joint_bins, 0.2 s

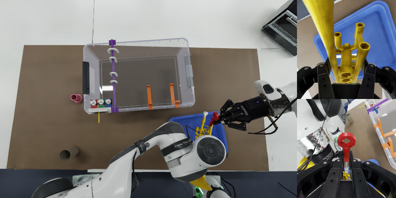R joints 7 0 -20 -110 53 72 -87, 449 -267 339, -35 84 -43, 84 7 -54, 12. L joints -33 32 -41 -82 5 119 132, 317 -264 192, -17 -29 -94, 27 90 -33, 57. Camera 460 4 891, 13 -1 -99, 1 -100 1

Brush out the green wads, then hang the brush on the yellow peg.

128 128 128 128 128 128 128 0 128 128 128 128 128 128 129 46
